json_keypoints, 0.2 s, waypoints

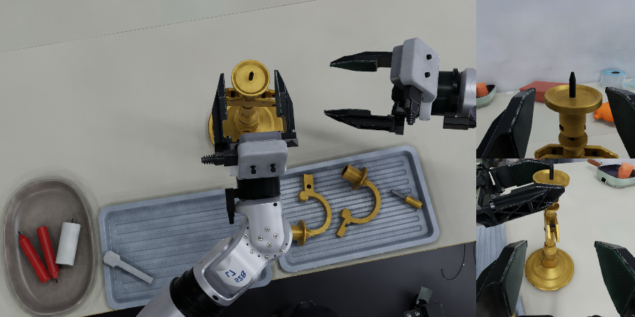R 348 -106 184, 32 91 -26, 94 -33 0, 55. L 370 -7 198, 97 -10 22, -9 -99 -5, 57. Camera 142 50 822, 22 -4 -97, -19 -98 0
{"right": {"points": [310.1, -215.4, 215.5, 313.1, -93.6, 184.2, 383.9, -118.6, 183.9]}, "left": {"points": [253.9, 5.0, 172.2, 366.7, -45.8, 196.5, 374.0, 30.9, 200.4]}}

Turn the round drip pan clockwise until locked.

{"right": {"points": [310.1, -215.4, 215.4, 312.8, -93.6, 184.1, 384.1, -118.6, 183.9]}, "left": {"points": [259.0, 5.7, 172.4, 371.8, -45.6, 196.2, 379.3, 32.0, 199.8]}}
